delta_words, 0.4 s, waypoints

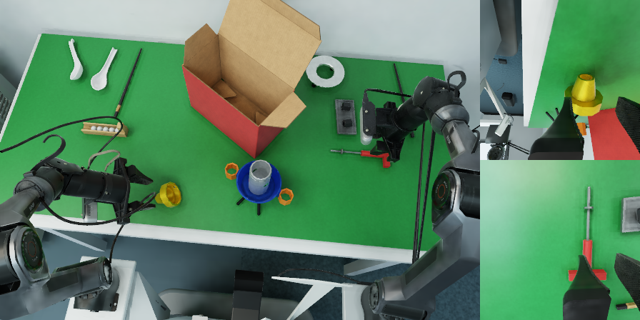R 334 789 366, -16 99 1, 8 0 100, 37. L -210 797 239, 59 80 11, -17 -2 99, 53. Camera 861, 0 93 38, 100 0 0

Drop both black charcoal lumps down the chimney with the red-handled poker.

R tipaway 0 close 1 L right 2 up 5 near 7 tipnear 1 cw 1 tipright 1 open 1
